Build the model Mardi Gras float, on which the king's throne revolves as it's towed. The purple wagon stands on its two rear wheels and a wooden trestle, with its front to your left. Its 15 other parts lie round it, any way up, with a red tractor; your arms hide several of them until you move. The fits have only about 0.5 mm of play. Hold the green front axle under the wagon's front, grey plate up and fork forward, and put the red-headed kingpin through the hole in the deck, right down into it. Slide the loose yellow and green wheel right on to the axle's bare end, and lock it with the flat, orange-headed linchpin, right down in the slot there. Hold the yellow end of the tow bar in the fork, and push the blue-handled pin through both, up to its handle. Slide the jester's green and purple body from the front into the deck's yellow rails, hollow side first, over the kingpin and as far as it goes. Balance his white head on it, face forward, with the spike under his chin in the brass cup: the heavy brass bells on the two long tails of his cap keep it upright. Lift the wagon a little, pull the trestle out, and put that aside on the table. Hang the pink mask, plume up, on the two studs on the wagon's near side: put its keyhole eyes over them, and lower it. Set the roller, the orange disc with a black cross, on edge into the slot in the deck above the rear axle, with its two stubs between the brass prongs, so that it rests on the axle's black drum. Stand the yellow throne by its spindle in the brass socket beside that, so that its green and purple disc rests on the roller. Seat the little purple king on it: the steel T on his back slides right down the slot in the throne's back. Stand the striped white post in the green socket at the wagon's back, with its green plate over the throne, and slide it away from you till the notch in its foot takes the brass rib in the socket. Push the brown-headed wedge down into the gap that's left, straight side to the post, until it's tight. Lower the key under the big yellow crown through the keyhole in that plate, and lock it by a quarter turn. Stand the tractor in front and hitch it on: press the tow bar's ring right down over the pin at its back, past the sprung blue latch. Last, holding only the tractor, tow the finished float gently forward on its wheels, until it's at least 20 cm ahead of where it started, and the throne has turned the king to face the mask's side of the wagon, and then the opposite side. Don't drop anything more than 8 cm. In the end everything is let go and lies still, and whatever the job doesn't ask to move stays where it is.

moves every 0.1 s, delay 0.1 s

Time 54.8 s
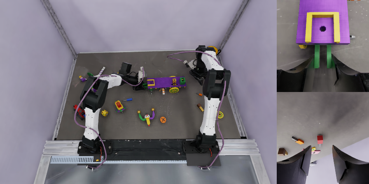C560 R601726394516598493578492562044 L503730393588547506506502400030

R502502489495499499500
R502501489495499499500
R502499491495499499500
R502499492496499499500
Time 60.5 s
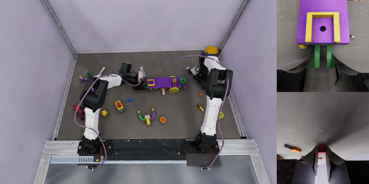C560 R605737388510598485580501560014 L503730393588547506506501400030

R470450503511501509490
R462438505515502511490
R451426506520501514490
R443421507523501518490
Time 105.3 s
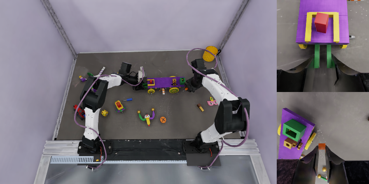C560 R568713375509594534546526415013 L503730393588547506506501400030

R461469522534471472490
R458468525536473473490
R452467527540475475490
R447464528542476477490
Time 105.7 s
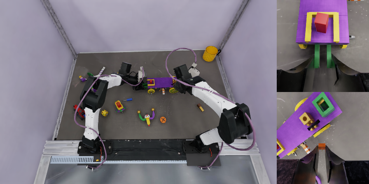C560 R550709376514578561582526449013 L503730393588547506506501400030

R443468523543479481490
R440469520544481484490
R446477514539485488490
R452485510534488490490
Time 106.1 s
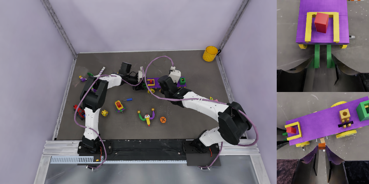C560 R533708377505557582596518481013 L503730393588547506506501400030

R463490508527493494490
R470491507524495497490
R476491507520497500490
R481493506517498501490
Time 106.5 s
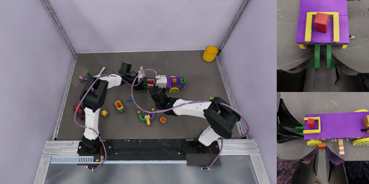C560 R518712376496537593600505502013 L503730393588547506506501400030

R485494506514499502490
R487496505513500503490
R492499506510501504490
R496502508509502505490
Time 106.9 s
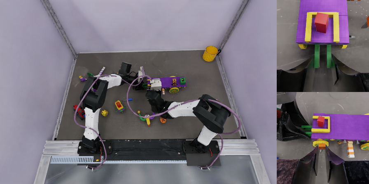C560 R513715376493531595600501507013 L503730393588547506506501400030

R501504509506502504490
R504505509505503503490
R505500507504503504490
R504495506505503505490
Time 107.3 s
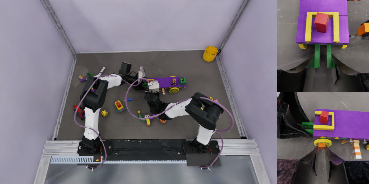C560 R512721377492530595600498509013 L503730393588547506506501400030

R504490506505503506490
R504489506505503506490
R505490505505503505490
R505490505505503505490
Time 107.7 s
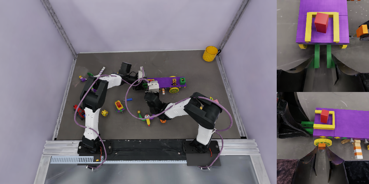C560 R511722377493530595600498509013 L503730393588547506506501400030

R504491505505503505490
R502491504504502504490
R500491503503501504490
R500494502
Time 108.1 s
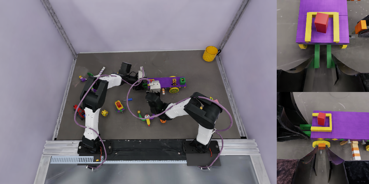C560 R513721378494527596600501506013 L503730393588547506506501400030

R500497500
R500498500
hold
hold
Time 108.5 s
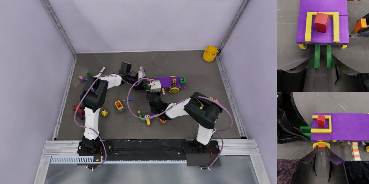C560 R513720378494526596600502506013 L503730393588547506506501400030

hold
hold
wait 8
R498502499
R497503500501499500490
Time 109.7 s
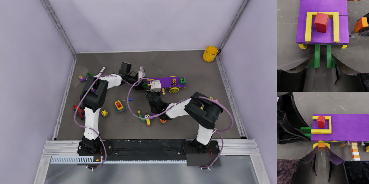C560 R513719378494526596600502506013 L503730393588547506506501400030

R497506500
R498509500500500500490
R498509500
R498509500
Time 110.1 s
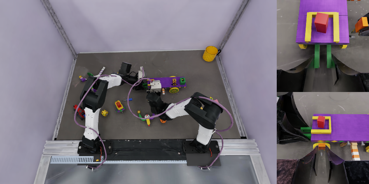C560 R513719378493525597600503506013 L503730393588547506506501400030

R498509500
R498509500
R498509500
R498509500
R499508500
R499503501
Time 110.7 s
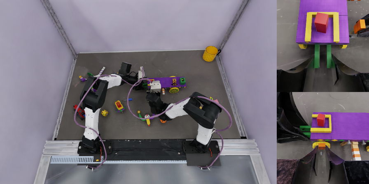C560 R513721378494526596600502506013 L503730393588547506506501400030

hold
R499498501
hold
hold
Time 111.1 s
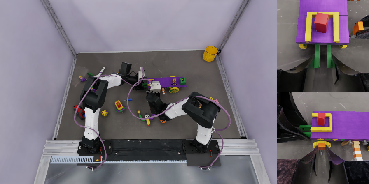C560 R513722379494526596600502506013 L503730393588547506506501400030

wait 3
R500501500
R499502500
R499503500
R499503501
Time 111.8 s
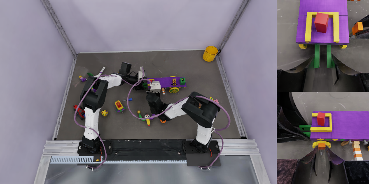C560 R513722379494526596600502506013 L503730393588547506506501400030

R498502501
R499502502
R500503503
R501503503
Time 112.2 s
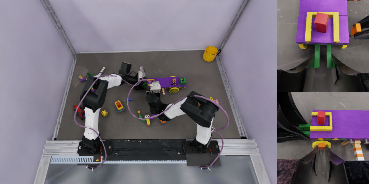C560 R512723379494526596600502506013 L503730393588547506506501400030

R501503502
R500504501
R500505500
R500504500
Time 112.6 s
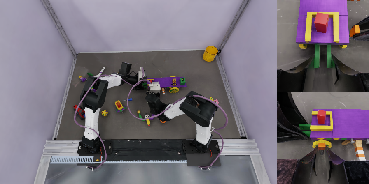C560 R512724379494526597600502505013 L503730393588547506506501400030

R500503500
hold
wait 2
R500502500
R499503501501499501490
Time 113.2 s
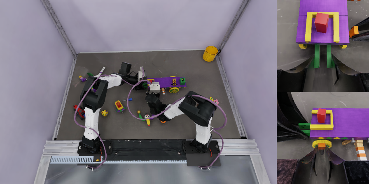C560 R512725379494526596600502505013 L503730393588547506506502400030

R499506501
R499508501
R499508500500499499490
R500507500
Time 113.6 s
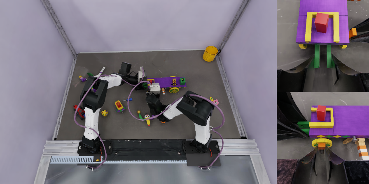C560 R512726379494525597600503505013 L503730393588547506506502400030

R500504500
R500503500
R500503500
R500503500
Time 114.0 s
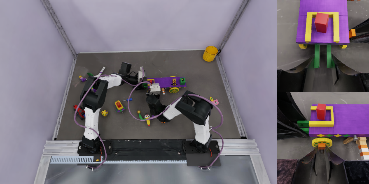C560 R512727379494524597600503506013 L503730394588547506505502400030

R500503500
R500502500
R500503500
R500502500
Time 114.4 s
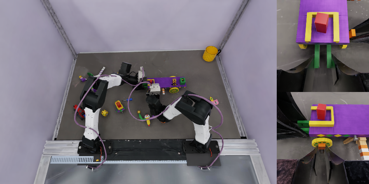C560 R512727379494524597600503506013 L503730394588547506505502400030

R500502500
R500502500
R501502500
R501502500
R501502500
R500500500499500500516 L501500500499500500515
R500497500500500500516 L501500500499500500515
R501499500500500500515 L500501499499500500514
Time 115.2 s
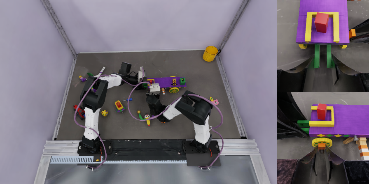C560 R512727379494524597600502506013 L503730394588547506505502400031

R500498499
R500497494501501500500 L495501500
R501497490 L491500498500500502500
R503497483500501499500 L486499497
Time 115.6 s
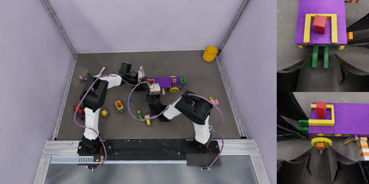C560 R512729379493526596600502507028 L504730393589546504505500400044

R505497478499502498500 L481497495499501503500
R509492475497501495500 L472495493497500505500
R514484475496502494500 L466495490496499507500
R525475479494503493500 L463491483493497515500
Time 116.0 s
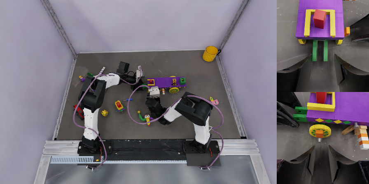C560 R514732373493531595599494509028 L499728392588546503505498400044

R533472481491504491500 L462487477491496523500
R543470480487504489500 L459483470490496535500
R551469479484504487500 L454482467491496545500
R556466477482504488500 L451485462493497551500
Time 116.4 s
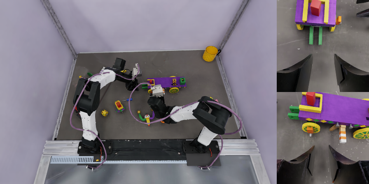C560 R520724369495537593599488509028 L492722388583556503509492401044

R556463476481503490500 L449490456494500555500
R557461473478502493500 L449501459497502555500
R560462470476501495500 L450508466501503554500
R562466468474500499500 L457517474503504547500
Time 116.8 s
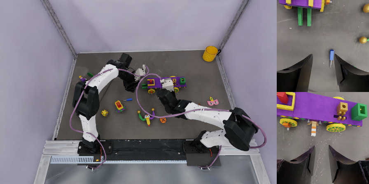C560 R539710364504553585598481508028 L484714379551586501513494401044

R562469465473498502500 L464521481505505541500
R562474466475498505500 L473523488505505531500
R559476467477497509500 L477528490504504525500
R552481474483498510500 L480530491501503519500
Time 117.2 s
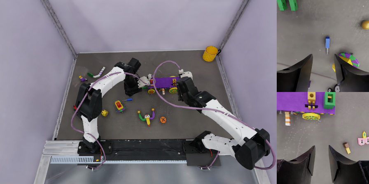C560 R560699359506570571599487504028 L480718373524597503509501400044

R545484481488499511500 L485529495500502514500
R532489488493498509500 L488522498500502511500
R524491493497498507500 L488518498499501510500
R516491497500499505500 L487516497499501510500
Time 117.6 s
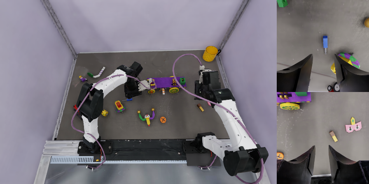C560 R578696354505580560600496497028 L478721372519598503507502400044

R513492500501501503500 L487516496499501510500
R507490501502500502500 L487515496499502510500
R502490502503499501500 L487515496499502510500
R498489503504498501500 L487515496499502510500
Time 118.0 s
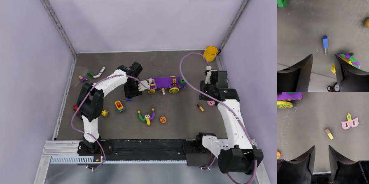C560 R583697353504582558600499494028 L478722372518598504508502400044

R497489503504498500500 L489513497499502509500
R498489503504499500500 L491510498499501507500
R498489503504499500500 L494504500500501504500
R498489503504499500500 L497499500
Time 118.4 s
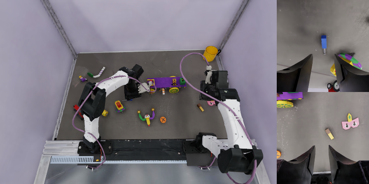C560 R583697353503582558600500495028 L476725371512599502507501400044

R499492502503499500500 L498498499
R499495500 L500498499
R500497500 L501498499
L501498499
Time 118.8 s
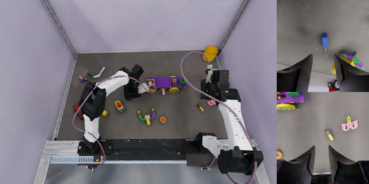C560 R583694354503580560600500495028 L475726371510599503506502400044

L501498500
L501498500
hold
L501498499
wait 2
L503504501502496497494
L505510502505493495494
L505515501505494496495
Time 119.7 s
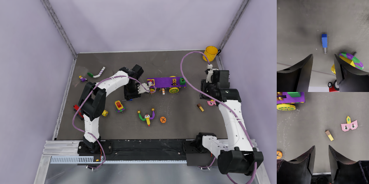C560 R583694354503580561600500496028 L475727371509600502506502400041

L506514503505495496500
L509511508505497496500
L509512508504498496500
L506513505502498498500
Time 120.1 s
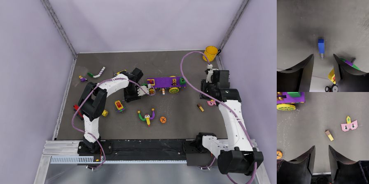C560 R583694354503580561600500496028 L475731370510599504509503400039

L504515502
L503513501
L503512500
L502510501
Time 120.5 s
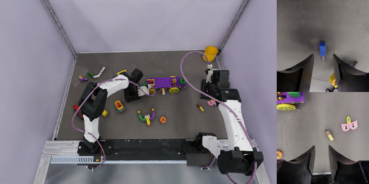C560 R583694354503580561600500496028 L475733370511599505509504400039

L503509501
L502509501
L502509501
L502508500
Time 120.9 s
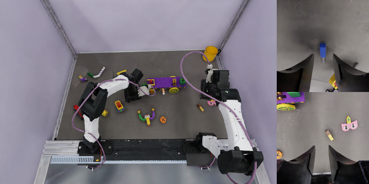C560 R583694354503580560600500496028 L475734370512599505509504401039

L502505500
L502501500
hold
hold
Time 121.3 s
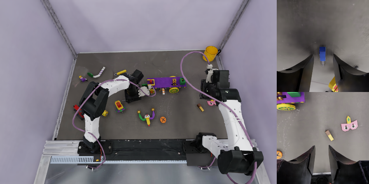C560 R583694354503580560600500496028 L476735370511599505511504401039

hold
hold
L500499500499500500461
L500499500499500500461
L500499500500500500473
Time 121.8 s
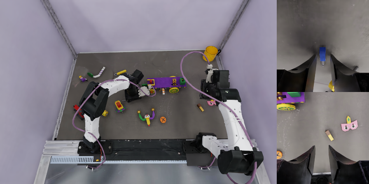C560 R583694354503580560600500496028 L476735370512599505511504401019

L499499500500500500489
L499499500499500501489
L498499499499500501489
L498496498
L499492499
L501488499500500499490
L505484500
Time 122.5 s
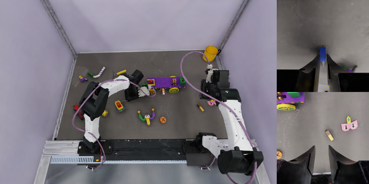C560 R583694354503580560600500496028 L475735369511599504511503401011

L511481499502501495490
L516479498503502493490
L521477493504503491490
L524473490505503489490
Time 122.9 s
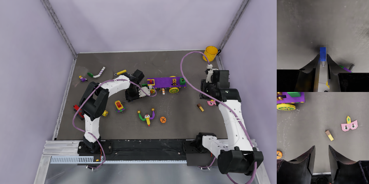C560 R583694354503580560600500496028 L478734368513599503510501400011

L526470485505504488490
L526470480504505487490
L525473473504508487490
L525474466504511488490
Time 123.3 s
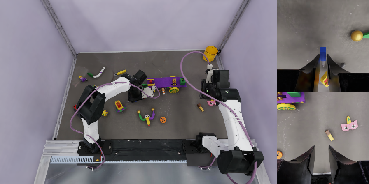C560 R583694354503580560600500496028 L484727363522598504505503400011

L514484453503518493490
L504492443503524499490
L488504441502528505490
L478512445503530510490
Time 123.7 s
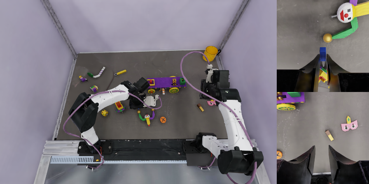C560 R583694354503580560600500496028 L488724350527596501491504400011

L473513457503527511490
L471513466504524511490
L476510477505520508490
L480508483505517506490
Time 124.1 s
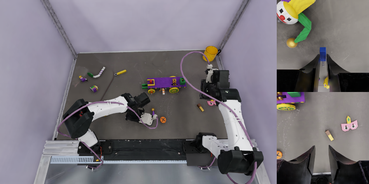C560 R583694354503580560600500496028 L482729331516598493462499408011

L489510492505512503490
L495512498505508501490
L496513501504505501490
L496513503504503501490
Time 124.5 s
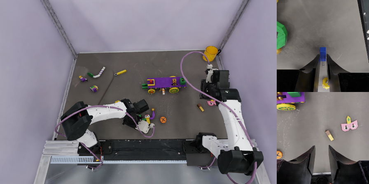C560 R583694354503580560600500496028 L478732326511599492452498412011

L497509504504502501490
L497507504503502501490
L498504504503502501490
L498503504503502501490
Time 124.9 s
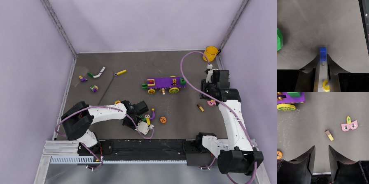C560 R583694354503580560600500496028 L478735325510599492451498413011

L498502504503502501490
L497502504503502501490
L498502503
L498501502
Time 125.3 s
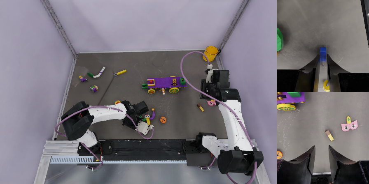C560 R583694354503580560600500496028 L478735326510599494450499413011

hold
hold
hold
hold
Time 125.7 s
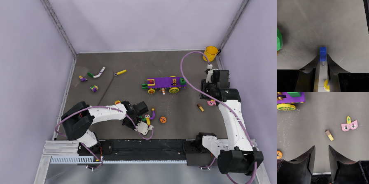C560 R583694354503580560600500496028 L477735326509599495449500414011

hold
L500499500500499500515
L500498500499499500515
L499498500499499500514
L498498500
